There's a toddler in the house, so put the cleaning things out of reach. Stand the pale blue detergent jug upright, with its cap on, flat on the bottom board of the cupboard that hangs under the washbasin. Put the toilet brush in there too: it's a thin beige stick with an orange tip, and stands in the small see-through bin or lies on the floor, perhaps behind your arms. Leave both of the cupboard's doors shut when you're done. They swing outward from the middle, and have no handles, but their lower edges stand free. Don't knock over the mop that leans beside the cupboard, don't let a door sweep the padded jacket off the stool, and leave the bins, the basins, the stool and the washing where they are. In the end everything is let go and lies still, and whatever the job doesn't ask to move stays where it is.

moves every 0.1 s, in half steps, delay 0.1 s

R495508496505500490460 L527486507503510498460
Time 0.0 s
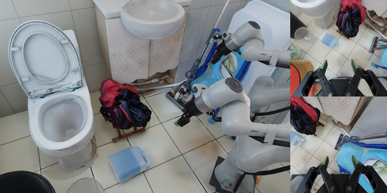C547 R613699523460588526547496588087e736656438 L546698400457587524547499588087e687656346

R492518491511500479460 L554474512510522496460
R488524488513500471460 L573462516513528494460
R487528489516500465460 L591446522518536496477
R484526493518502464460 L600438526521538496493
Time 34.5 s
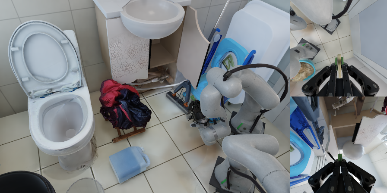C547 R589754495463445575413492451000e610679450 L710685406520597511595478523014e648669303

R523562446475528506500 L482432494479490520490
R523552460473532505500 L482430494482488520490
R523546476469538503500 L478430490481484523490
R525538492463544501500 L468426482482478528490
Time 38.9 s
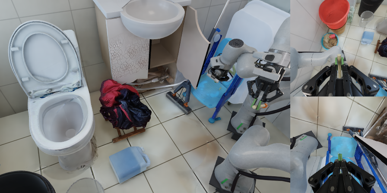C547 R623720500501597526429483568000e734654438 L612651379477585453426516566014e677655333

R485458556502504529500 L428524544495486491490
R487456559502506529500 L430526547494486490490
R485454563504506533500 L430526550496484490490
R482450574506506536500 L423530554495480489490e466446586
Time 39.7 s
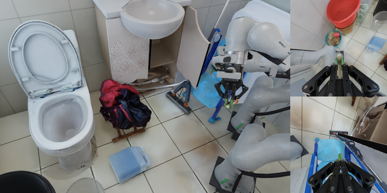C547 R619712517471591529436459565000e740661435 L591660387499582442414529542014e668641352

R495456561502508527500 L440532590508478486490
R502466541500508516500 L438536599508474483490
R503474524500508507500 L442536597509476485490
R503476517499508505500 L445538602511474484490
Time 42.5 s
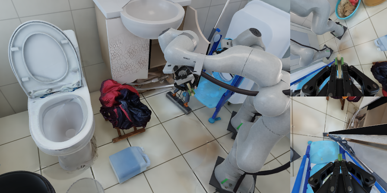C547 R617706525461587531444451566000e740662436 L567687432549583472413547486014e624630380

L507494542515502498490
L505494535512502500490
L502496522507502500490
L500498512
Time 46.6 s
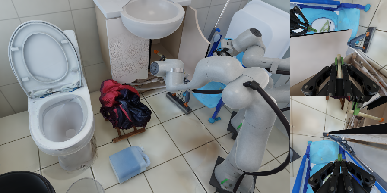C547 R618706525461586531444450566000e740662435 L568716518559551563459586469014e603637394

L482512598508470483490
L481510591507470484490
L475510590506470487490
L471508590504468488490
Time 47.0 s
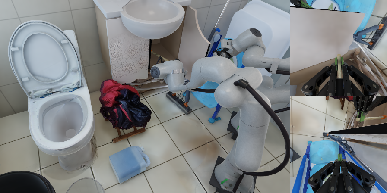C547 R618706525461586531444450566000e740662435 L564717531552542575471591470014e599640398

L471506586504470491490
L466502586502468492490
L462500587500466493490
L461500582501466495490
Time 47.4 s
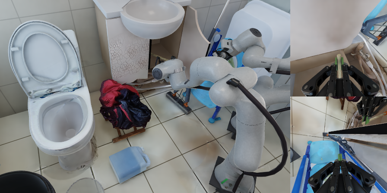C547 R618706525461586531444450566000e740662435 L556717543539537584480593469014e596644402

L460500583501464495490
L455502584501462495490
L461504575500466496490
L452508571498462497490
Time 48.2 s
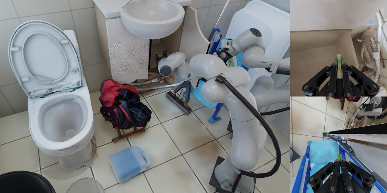C547 R618706525461586532444450566000e740662435 L539717561505535593496593465014e593652413

L435528521489454497490
L439528516487454501490
L458524516489466502490
L464522515491472501490
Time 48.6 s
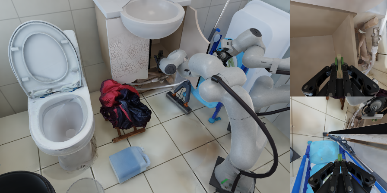C547 R618706525461586532444450566000e740662435 L528721561484540590507592460014e592656418

L468518513491476501490
L469516510491476501490
L475512508492478502490
L484510512493484504490
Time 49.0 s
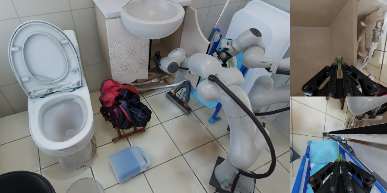C547 R618706525461586532444450566000e740662435 L521724561471544585515590458014e592660423

L492506514496490505490e494528520
L497506514496492505490e489528516
L498508513496494505490
L497510511498494504490
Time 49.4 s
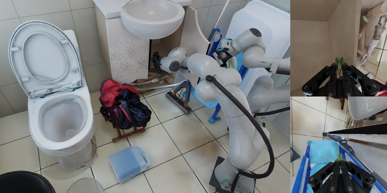C547 R618706525461586532444450566000e740662435 L519725561467546582517589458014e592663425

L496514509498494504490
L501510509496496505490e498522515
L507504512496498505490e499518514
L513500513496500505490
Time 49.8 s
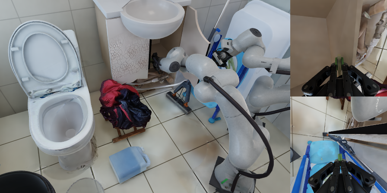C547 R618706525461586532444450566000e740662435 L516727560464546581519589458014e590666426

L513500513
L511500510496504505490
L510500508497504507490
L510500508499504505490e506500506
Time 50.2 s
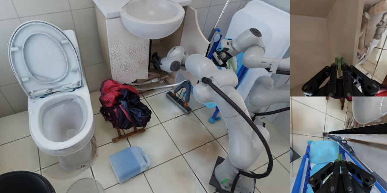C547 R618706525461586532444450566000e740662435 L517727561463547581519588458014e590667427

L506498506
L506496506
L509494506
L507492503
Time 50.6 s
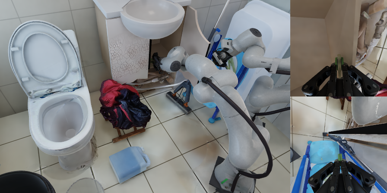C547 R618706525461586532444450566000e740662435 L517728562463547580517588456014e590668428

L504492500
L500494496
L499494494
L501498495
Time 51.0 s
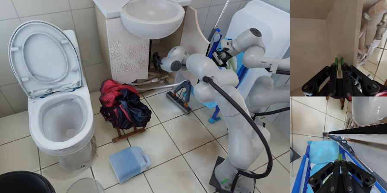C547 R618706525461586532444450566000e740662435 L518727563463546581517589457014e591668428

L504500495
L505504497
L505506497
L505506497
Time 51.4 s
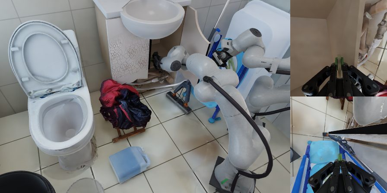C547 R618706525461586532444450566000e740662435 L517727563463545581517589458014e591667428

L505504497
L503502498
hold
hold
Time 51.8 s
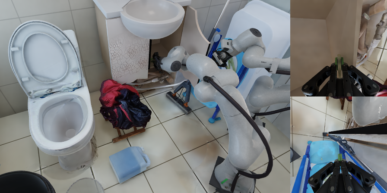C547 R618706525461586532444450566000e740662435 L518727562463546581517589457014e591667428

hold
hold
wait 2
L497500499500500500516
L497498499500500500516
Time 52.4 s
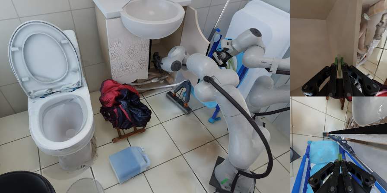C547 R618706525461586532444450566000e740662435 L518727562463546581517589457014e591667428

L497496499500500500516
L497496499499500498506e482508494
L511480477e510470482
L521470454
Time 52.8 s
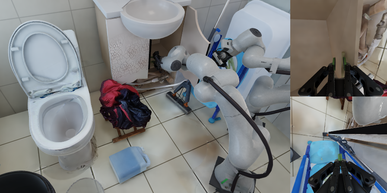C547 R618706525461586532444450566000e740662435 L518726562464546581515589457029e592665427

L530464435497500499500
L543454420
L546464411491514505500e526408416
L547482404487528510500e506416398
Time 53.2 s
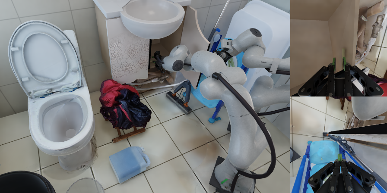C547 R618706525461586532444450566000e740662435 L521720555464546581515589456029e596657422

L541508398485540514500
L533524393483548515500
L534534390481550514500
L539532392479550515500
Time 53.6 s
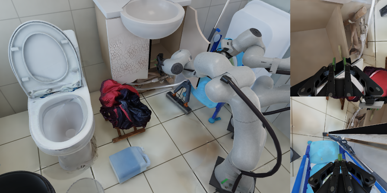C547 R618706525461586532444450566000e740662435 L525719542475549584498586449029e597646408

L541524395479548515500
L538514397480546517500
L526504397478544518500
L515500397478542521500
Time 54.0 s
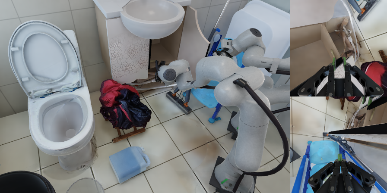C547 R618706525461586532444450566000e740662435 L529725527493557582477579443029e601639398

L500492400477538524500
L489488401478536525500
L489484432486526520500
L481480434485526521500
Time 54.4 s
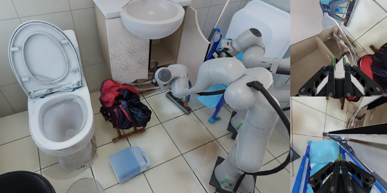C547 R618706525461586532444450566000e740662435 L530726511502567575458568440029e607635392

L474478434482526525500
L473478444486524523500
L462472439487522524500
L458470434484522528500
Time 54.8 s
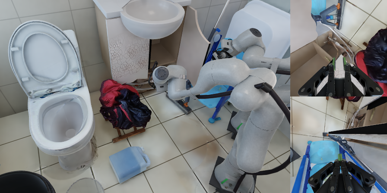C547 R618706525461586532444450566000e740662435 L527725499504574567443557441029e610633388

L460470438486520527500
L455468434484522528500
L453466430483522529500
L454468437484522528500
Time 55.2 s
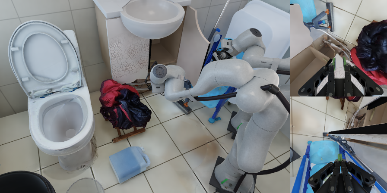C547 R618706525461586532444450566000e740662435 L522724490501580560432545442029e612632386

L454470432481522530500
L453474428478526530500
L463478443482522525500
L466482436481524526500
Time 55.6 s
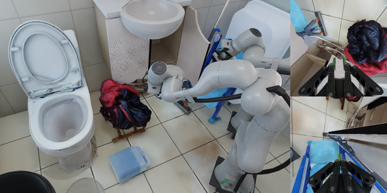C547 R618706525461586532444450566000e740662435 L516722478496586551422529445029e614632384

L467488431476528529500
L476488449481522523500
L480492444479524522500
L483498438475528525500
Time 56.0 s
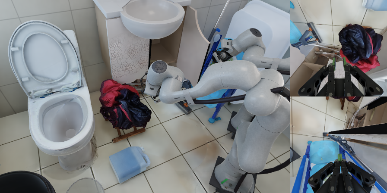C547 R618706525461586532444450566000e740662435 L512723468492591542414515452029e616631382

L488510427469534526500
L494518421466536525500
L501524422463536525500
L508528425463536525500
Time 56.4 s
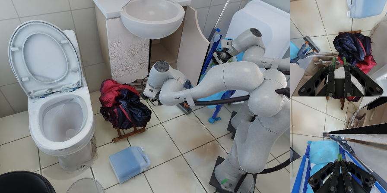C547 R618706525461586532444450566000e740662435 L512728456488596527407498464029e619630381

L503514451475528520500
L502514454475528520500
L500518451472532524500
L494510466479526520500
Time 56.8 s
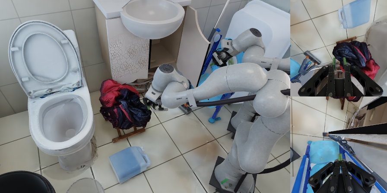C547 R618706525461586532444450566000e740662435 L516734445485598512403487479029e622630380

L496514463479528520500
L499518456474532523500
L493508469479526520500
L498512466478528521500
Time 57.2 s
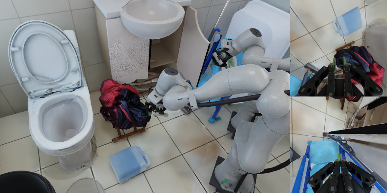C547 R618706525461586532444450566000e740662435 L518740436479598500402479493029e625630380

L498514459474530523500
L495506473481526519500
L497514469479526520500
L497518464476530522500
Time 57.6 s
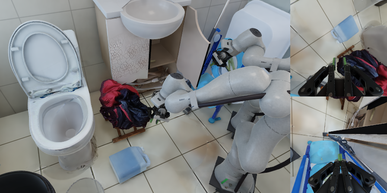C547 R618706525461586532444450566000e740662435 L520746427473596489404474509029e627629380

L494532464471536522500
L495544468473540521500
L491558482475542517500
L485568495478544514500
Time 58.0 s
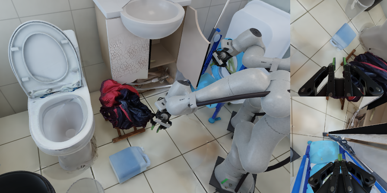C547 R618706525461586531444450566000e740662435 L522753417463590477409470530029e627629380

L482552516486532508500
L473562533490532504500
L465572542491534501500
L463568546493532500500
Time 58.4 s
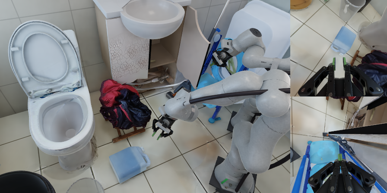C547 R618706525461586531444450566000e740662435 L523763412454584472418472549029e622630381

L457578557495532496500
L450584561494532494500
L447588563494532494500
L445596564494532494500
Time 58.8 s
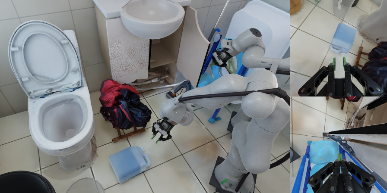C547 R618706525461586531444450566000e740662435 L522774414451583473426477564029e609633381

L445600564493532493500
L447600563492532495500
L453580557495524496500
L457570557496522498500
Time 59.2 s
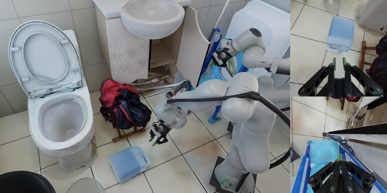C547 R618706525461586531444450566000e740662435 L519787417450583475437485576029e594639382

L458558554497520499500
L459548551497518499500
L462542549498516501500
L464538545498514501500
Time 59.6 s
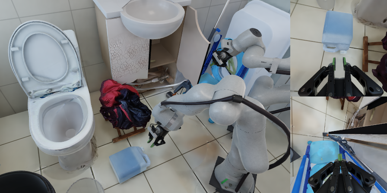C547 R618706525461586531444450566000e740662435 L517795419450583476443489581029e585644383

L467534541500514500500
L468532540500512500500
L470530539500512500500
L470528539499512498500
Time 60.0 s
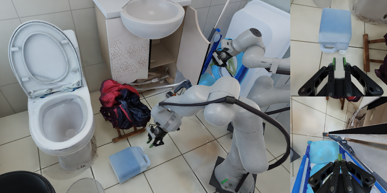C547 R618706525461586531444450566000e740662435 L516799421449583477446490584029e581647384

L472528538497512499500
L471524537500512500500
L473520536501510502500
L476514533501508502500
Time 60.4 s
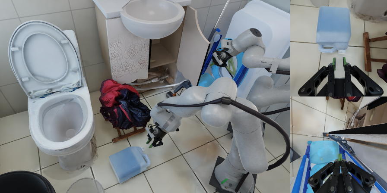C547 R618706525461586531444450566000e740662435 L515801421449583477448492585029e579649384

L476512533
L476510533
L476508533
L480510529
